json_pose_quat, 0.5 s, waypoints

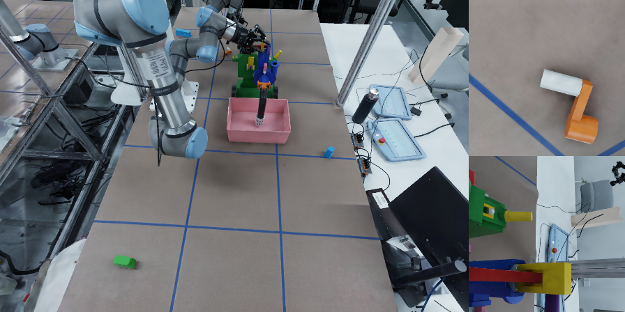R 497 -92 398, 83 24 -51, 53 -1 85, 46. L 259 477 98, -35 -22 -91, 71 -70 -10, 71. Camera 420 -1132 1012, -3 57 -82, 100 5 0
{"right": {"position": [0.497, -0.092, 0.398], "rotation": [0.265, 0.576, 0.650, 0.419], "gripper": 0.046}, "left": {"position": [0.259, 0.477, 0.098], "rotation": [0.034, 0.898, 0.385, -0.209], "gripper": 0.071}}

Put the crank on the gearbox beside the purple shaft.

{"right": {"position": [0.497, -0.092, 0.397], "rotation": [0.262, 0.576, 0.650, 0.421], "gripper": 0.045}, "left": {"position": [0.283, 0.504, 0.016], "rotation": [0.054, 0.947, 0.267, -0.171], "gripper": 0.072}}
